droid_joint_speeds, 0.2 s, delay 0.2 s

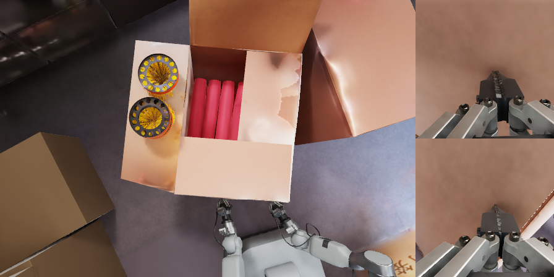R joints -48 69 -54 57 23 22 44, 431 -16 416, 90 28 -34, 40 -86 32, 0. L joints 63 -70 2 -57 -56 -26 0, 514 241 424, 92 -4 -38, 12 -91 39, 0. Camera 723 268 1794, 8 -2 -100, -24 -97 0

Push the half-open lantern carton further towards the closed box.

[0.04, -0.09, 0.02, -0.01, 0.03, 0.06, -0.06, 1.00, -0.01, -0.06, 0.03, -0.06, 0.04, -0.02, -0.09, 1.00]
